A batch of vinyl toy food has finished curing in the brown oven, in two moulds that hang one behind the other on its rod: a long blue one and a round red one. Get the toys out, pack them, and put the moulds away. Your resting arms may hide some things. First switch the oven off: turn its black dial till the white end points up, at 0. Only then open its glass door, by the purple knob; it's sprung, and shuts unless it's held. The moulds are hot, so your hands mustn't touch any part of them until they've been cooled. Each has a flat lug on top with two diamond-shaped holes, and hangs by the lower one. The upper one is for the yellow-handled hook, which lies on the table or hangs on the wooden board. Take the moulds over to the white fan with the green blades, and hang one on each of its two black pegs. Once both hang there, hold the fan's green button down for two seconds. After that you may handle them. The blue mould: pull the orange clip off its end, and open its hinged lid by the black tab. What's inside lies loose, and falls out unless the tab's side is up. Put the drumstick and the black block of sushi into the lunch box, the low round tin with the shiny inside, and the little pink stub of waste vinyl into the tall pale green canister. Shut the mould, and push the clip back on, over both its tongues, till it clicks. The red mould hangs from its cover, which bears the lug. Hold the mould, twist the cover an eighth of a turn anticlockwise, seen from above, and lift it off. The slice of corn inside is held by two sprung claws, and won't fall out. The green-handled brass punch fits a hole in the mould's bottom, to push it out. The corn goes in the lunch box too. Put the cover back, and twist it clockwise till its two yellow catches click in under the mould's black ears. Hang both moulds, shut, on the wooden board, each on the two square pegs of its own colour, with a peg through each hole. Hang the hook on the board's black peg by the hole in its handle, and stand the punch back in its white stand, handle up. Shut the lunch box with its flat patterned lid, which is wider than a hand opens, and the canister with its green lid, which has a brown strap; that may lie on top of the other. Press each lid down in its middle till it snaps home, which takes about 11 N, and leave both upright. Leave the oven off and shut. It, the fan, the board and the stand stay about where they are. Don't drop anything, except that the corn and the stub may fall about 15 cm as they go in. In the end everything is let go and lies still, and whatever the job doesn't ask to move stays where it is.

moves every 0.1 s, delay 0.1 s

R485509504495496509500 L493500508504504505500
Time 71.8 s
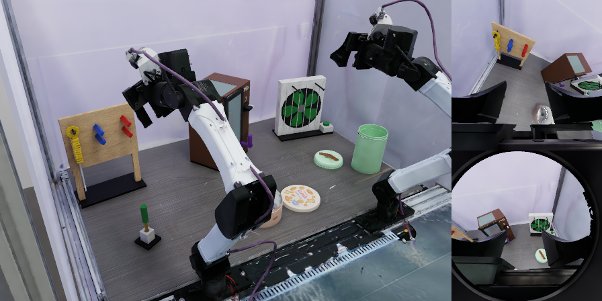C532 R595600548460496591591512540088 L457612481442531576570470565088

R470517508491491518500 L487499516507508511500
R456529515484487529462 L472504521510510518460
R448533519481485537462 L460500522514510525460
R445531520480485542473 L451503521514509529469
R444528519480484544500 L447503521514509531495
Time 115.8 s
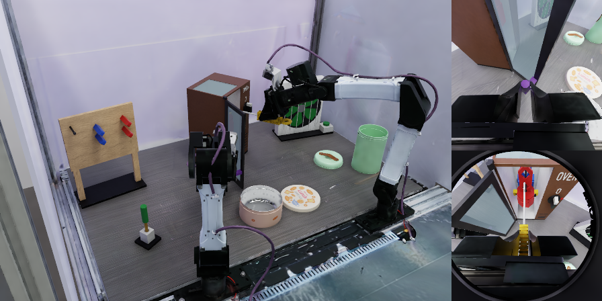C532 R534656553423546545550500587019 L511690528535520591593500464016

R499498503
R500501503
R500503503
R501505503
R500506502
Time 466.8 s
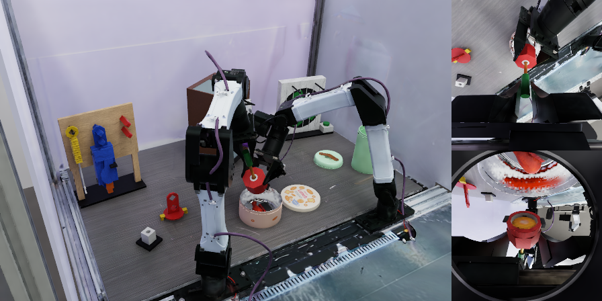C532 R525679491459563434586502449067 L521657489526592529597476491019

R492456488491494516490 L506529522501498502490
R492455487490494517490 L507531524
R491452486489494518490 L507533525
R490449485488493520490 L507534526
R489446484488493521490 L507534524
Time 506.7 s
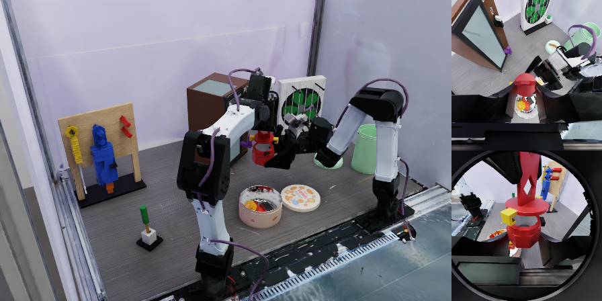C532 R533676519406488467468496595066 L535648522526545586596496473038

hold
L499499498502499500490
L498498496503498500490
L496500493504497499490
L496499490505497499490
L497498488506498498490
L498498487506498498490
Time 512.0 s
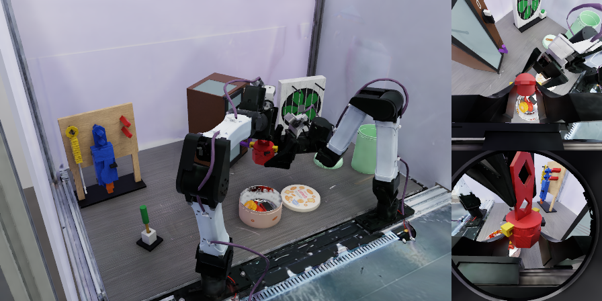C532 R533676519406488468468495595066 L535655521534544583593498463038

L500504498
L500503498
L499503498
L499503499
L500503499
L500503499
L500502499
L499503499
L500502499
L500502499
L500502499
L500502499
L500502499
L504500498500509500490
L509498498500517500490
L512497495501527500490
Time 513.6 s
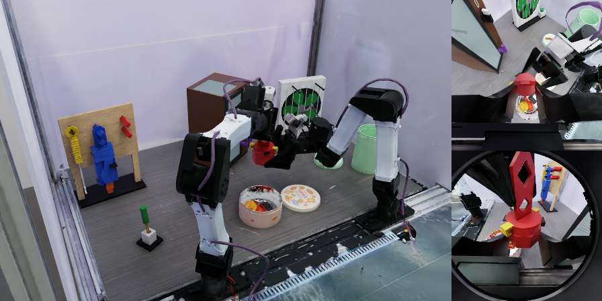C532 R533676519406489467468496595066 L535655520536545582592498460038

L514495493503533501490
L514494493504536500490
R501499502 L513494492504537500490
R501500502 L512494491504536499490
R501500502 L510495490504535499490
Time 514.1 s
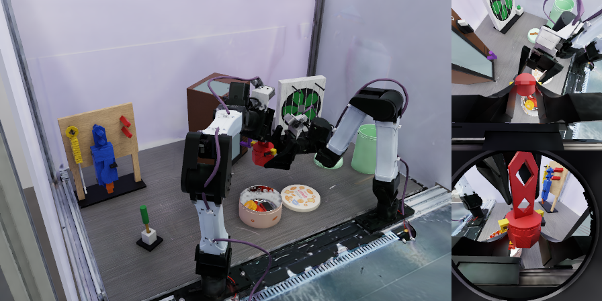C532 R533676518406488467467495594066 L535655519560545566574499433038

R501501502 L509495488504535499490
R501501502 L507496487503535498490
R501501502 L506496486502534498490
R501502502 L505496484501533497490
R501502502 L503496483501531497490
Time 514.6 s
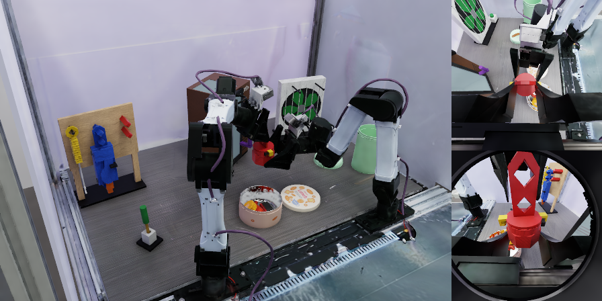C532 R533675518407488467467495594066 L536654518580544542545502411038

R501502502 L502495482500530497490
R501502502 L499498495501523498490
R500503501 L497501507501516499490
R501504497 L501504501500511499490
R502504492500496498490 L505507493499507500490
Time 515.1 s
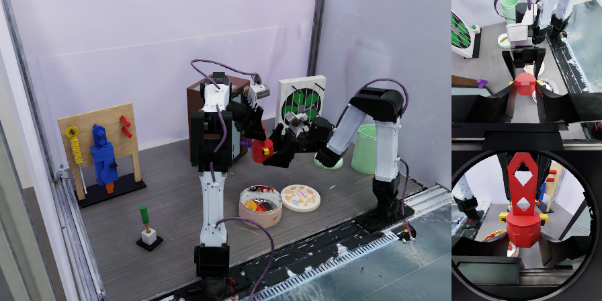C532 R532675521405487472472495596067 L535654520588544520521504402038

R502502490501495499490 L505506493499502501490
R502501490501495499490 L505506498499499501490
R502500490501495500490 L503503500499494500490
R501498491501496501490 L503499502500491500490
R501496493502497502490 L503496498501492501490
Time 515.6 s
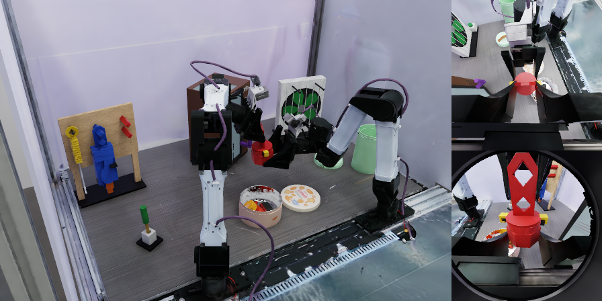C532 R533677520405490470470498596066 L535656520588544520521502402038

R500495497502499502490 L504493496501493501490
R500496501 L502494498502495501490
R499498503 L501494500502496500490
R499499504 L500496502
R498501504 L500498502
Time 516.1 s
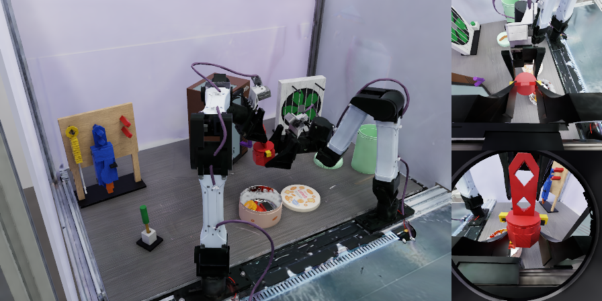C532 R533676518407489466466496594066 L535654518587544523525502403038

R498501504 L500498502
R498501504 L500498502
R498501504 L500498502
R498501504 L500498502
R499501503 L500498502
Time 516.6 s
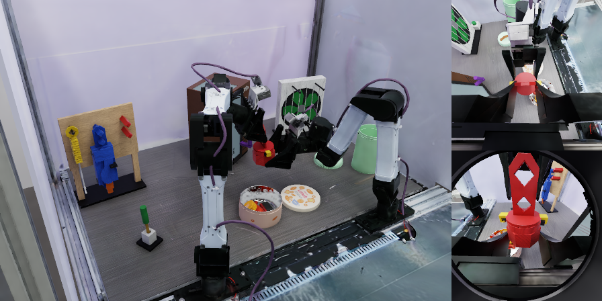C532 R533676518407488466467495594066 L535654518586544525527502404038

R499501503 L501498501
R499501502
hold
hold
hold
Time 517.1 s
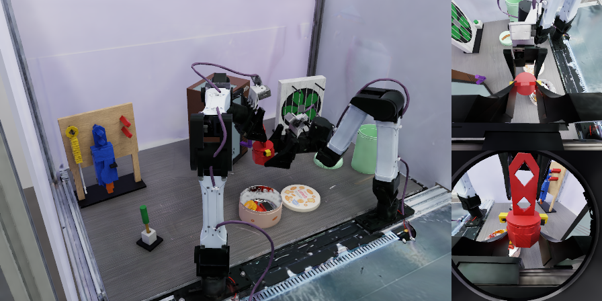C532 R533675519406488468468495595066 L535654519586544527529502404038

hold
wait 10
R500501500499500499522
R500501500499500500522
R500501500500500500521
R501501498 L499499502
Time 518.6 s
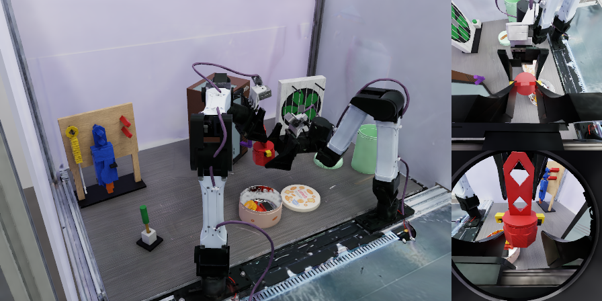C532 R533676520405488470470495595086 L536654518586545525528501404038

R501501497 L498499504
R501501497 L498499504
R501501497 L498499503
R501501497 L499499503
R501501497 L500499503
R509508496500496495500 L500499503
R517516496499495490500 L500499503
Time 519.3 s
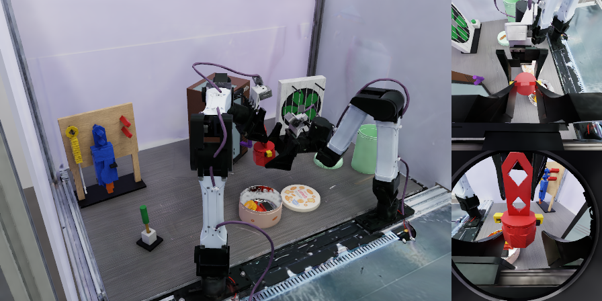C532 R533676519406488469469495595087 L536654518586545525528501404038

R530526500497496483500 L500499503
R542530504496498478500 L500500502
R543524515496506473500 L500500502
R540519523496512469500
R535510521497519463500 L484504506499491501490
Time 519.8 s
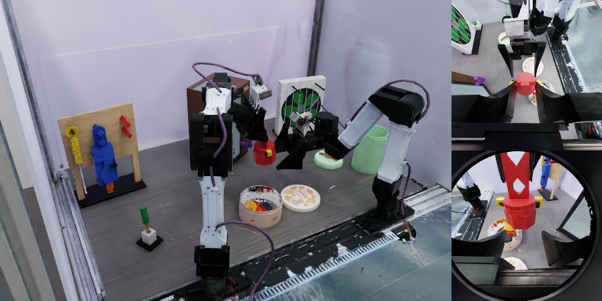C532 R543679523405504470470501596087 L536654518586544526527502404038

R533501521498524458500 L469507511498482502490
R532488525501529457500 L446507510498469501490
R535478528503532457500 L428502508499459502490
R536477529502534457500 L419495504500454502490
R536482527500534458500 L417490503501453503490
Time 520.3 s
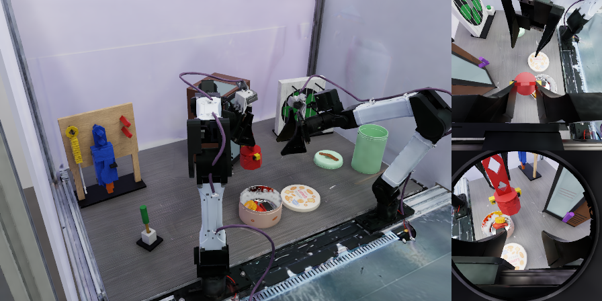C532 R549670534406534497498503600087 L522658518578545544550498413038

R537500526496532460500 L417491503500453502490
R538515525494531462500 L416497501499452502490
R540529529491531464460 L414501500498451501490
R540530531492531468460 L412500499498451501490
R540535532492530471468 L411497498499450502490
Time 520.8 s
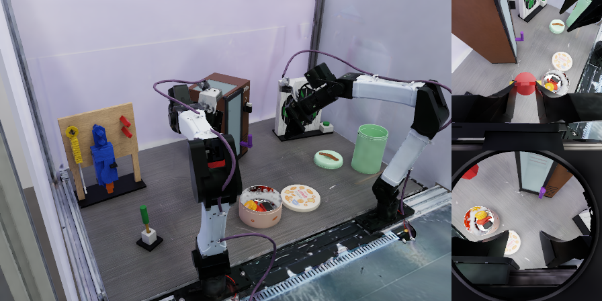C532 R557666545431568526533498594063 L494655515545545577586499450038

R538539532492530473500 L409495497500450502490
R540544533491528474500 L408492497501449502490
R540547533491526475500 L405487497503449503490
R544541532490522478500 L405485495503448503490
R547535532490518481500 L404484493504448504490
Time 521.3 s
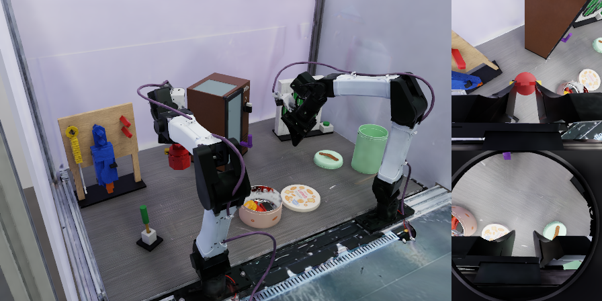C532 R569684557466589532558493581045 L465654513501547588600499500038

R550525531489513488500 L408484494504451503490
R551518530488510493500 L410481496505453504490
R556513528488508496500 L425481505505463504490
R557510527488506498500 L439481513505473504490
R552509522489505498500 L456485523504484504490
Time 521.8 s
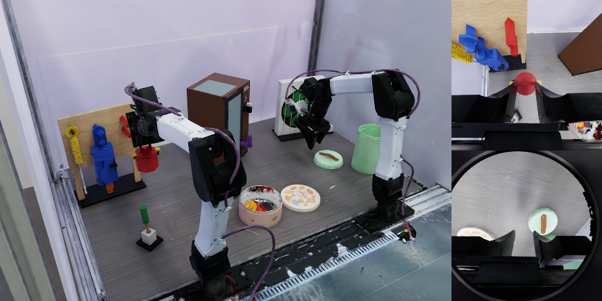C532 R589695571485596524574495567045 L441655512463549579590499543038

R545509518490504498500 L466488528503490504490
R528506510493502499500 L473490523503493504490
R516504505495501499500 L477490517503493504490
R506500499496499500500 L480487510503493505490
R502497498497498500500 L482483507504492505490
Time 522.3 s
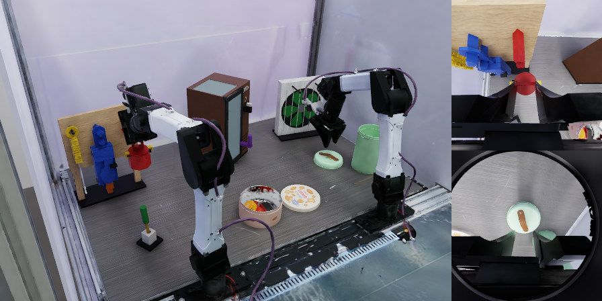C532 R604699579489598518580498560045 L434658519461552576589498546038

R500497497497498500500 L483482506504493505490
R500497496497498500500 L484483505504492505490
R500498495497499500500 L484484505504492505490
R500498495497499500500 L484485505504493505490
R500498496 L485487504503493505490
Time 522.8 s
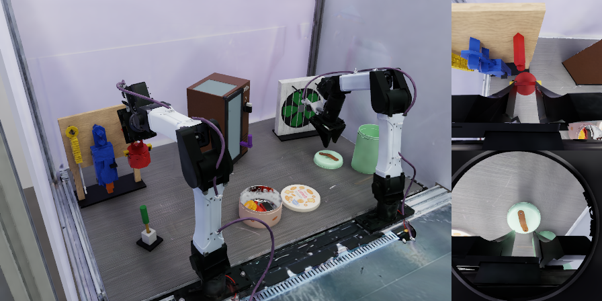C532 R604698579488598518580499561045 L433656520460550577588498547038

R500498497 L488490502502494504490
R500499498 L492495500501496503490
L496498499
hold
hold
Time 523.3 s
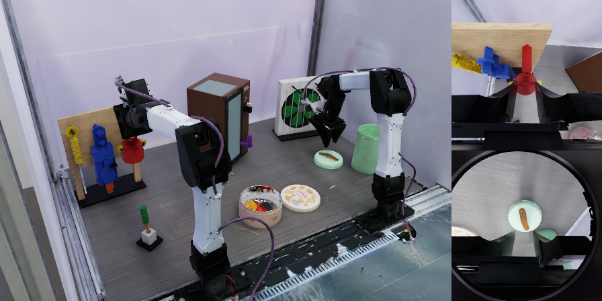C532 R604698578488598515579500561045 L429653520454546575585501552038

L502502500
L502502500
L502502500
L502502500
L502502500
L502502500
L502502500
L501502500
L501502500
L500502499
L500502499
hold
L500502499
L503504499498501498490
L505507499496503496490
L505506500496503496490
L503505502495503495490
L500500505496503496490
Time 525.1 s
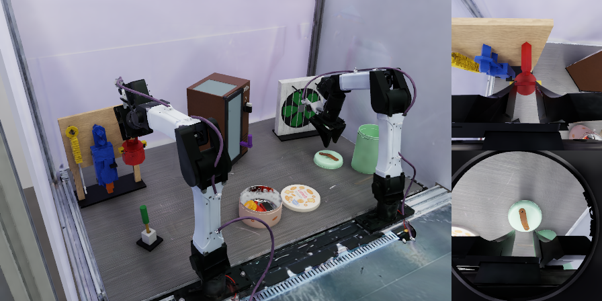C532 R604698578488598516579500561045 L430655520455549574586500552038

L499496506497503497490
L498496506498502498490
L498497505498502498490
L499498503498502498490
L500498502
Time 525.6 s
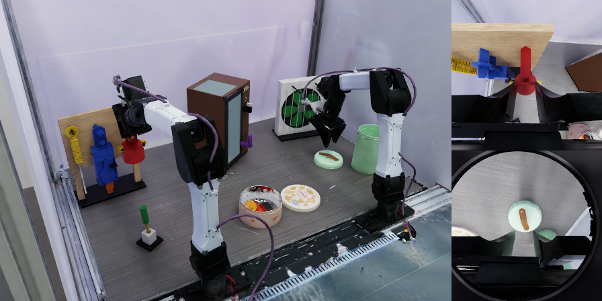C532 R604698578488598516579500561045 L429654523456552574586500551038

L501498500
L502497500
L501496500
L501496500
L501497500
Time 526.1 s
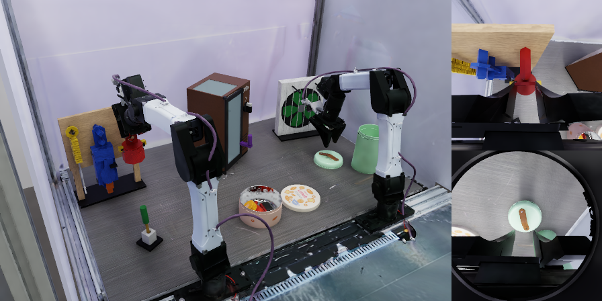C532 R604698578488598516579500561045 L429654523457553573586499551038

hold
hold
hold
hold
hold
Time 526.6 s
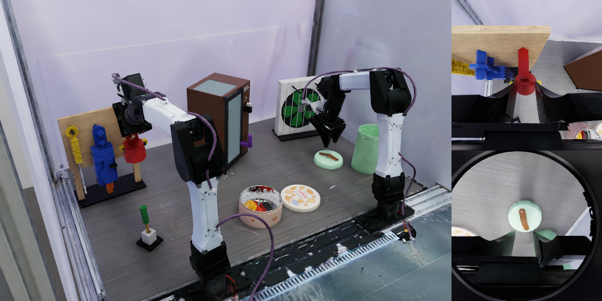C532 R604698578488598516579500561045 L430654523459554574587499549038

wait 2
L499498500
L498498500
L497497501501499501490
L497498500
L497500500
L496500500
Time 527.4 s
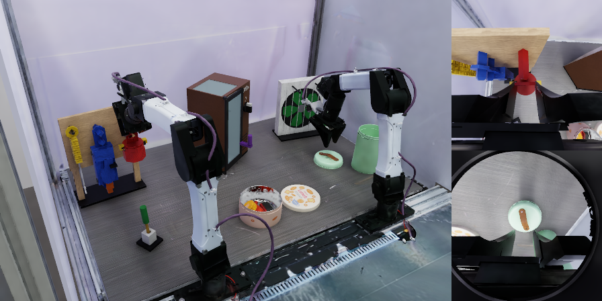C532 R604698578488598516579500561045 L429653524459553574587499549038

L496499500
L496499500
L497499500
L497499499
L497499499
L497499499
L497499499
L497499499
L497499499
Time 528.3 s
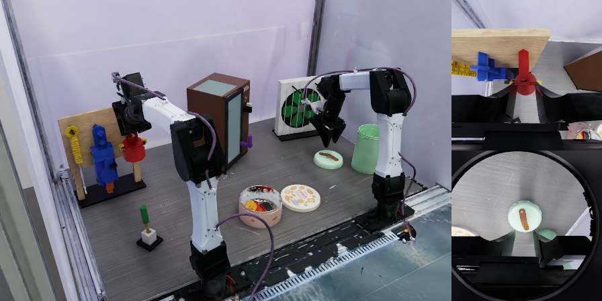C532 R604698578488598516579500561045 L429653524459553574587499549038

L498499500
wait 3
L499498502
L498498503
L497498505
L496499505
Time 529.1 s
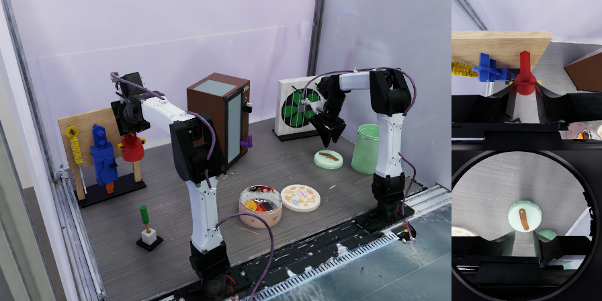C532 R604698578488598516579500561045 L428653524458553574587499550038

L497501505
L497501504
L498500502
hold
hold
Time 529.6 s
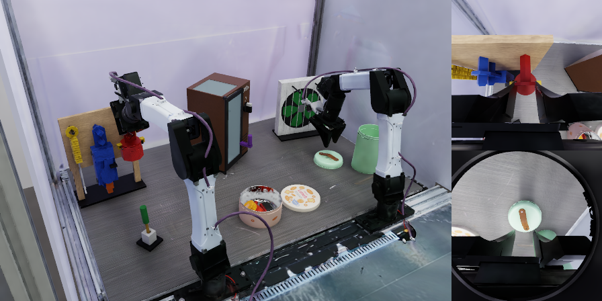C532 R604698578488598516579500561045 L427654526459553574587499549038

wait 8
L498497503501500501490
L497495505
L495494508502500501490
L493494510
L494495508
L495496507
L497497503
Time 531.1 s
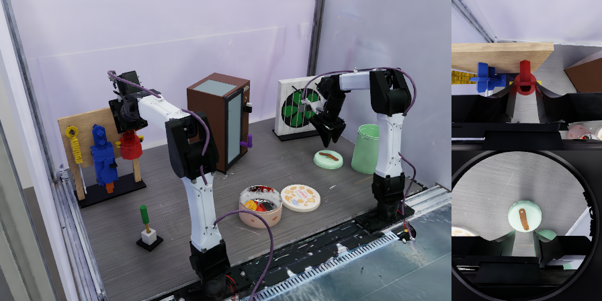C532 R604698578488598516579500561045 L426654528459553574587499549038

L499497502
L499497501
L499497501
L499497501
L499497501
L499497501
L499497501
L499497501
L499497501
L499497501
R498510499500493500500 L499497501501499501519
R496520498500486501500 L499497501501499501519
R495528498501480501500 L499497501501499501518
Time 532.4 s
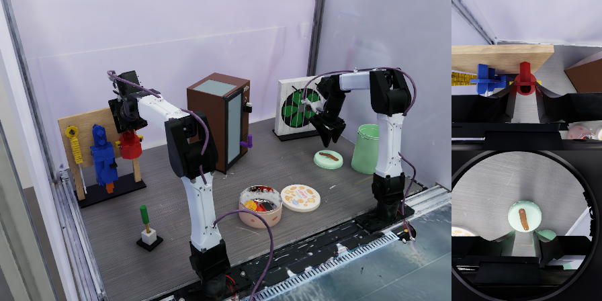C532 R604698578488598516578499562045 L425653529458551575587499549045

R495534497500478501500 L503504497
R497531498500484500500 L507510495496501496500
R497526500500490501500 L508512494495501496500
R498521499500495501500 L512516487495501495500
R499520497500498501500 L516520479495502495500
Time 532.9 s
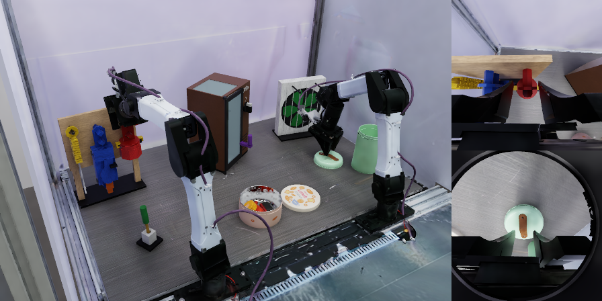C532 R604707578486598514568499574045 L423650530456548576587500550055

R500517495498498500500 L525524465493502495500
R500515493497499500500 L533525455492502494500
R499507497499499501500 L541523448489502494500
R497499501 L546525445485503494500
R497498501 L554531441479504491500
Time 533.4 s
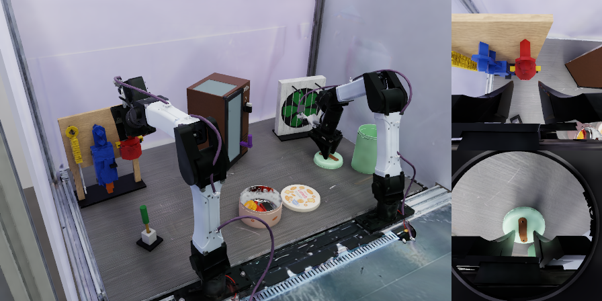C532 R604711578486598513567500574045 L432654518458554573587499550055

R497498501 L560540436473505489500
R497498501 L566544436470506487523
R497498501 L568546434469506485523
R498499501 L567544434469506486517
L565542433469505486500
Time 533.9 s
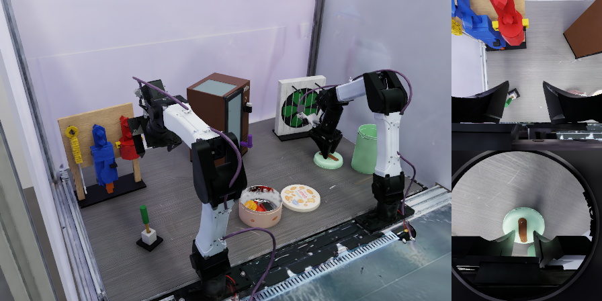C532 R604710578486598513567500574045 L453658499468571563590502544077

L563539436470505487500
L561537438471504488500
L551531449476504489500
L543526459480504490500
L527519474487503492500
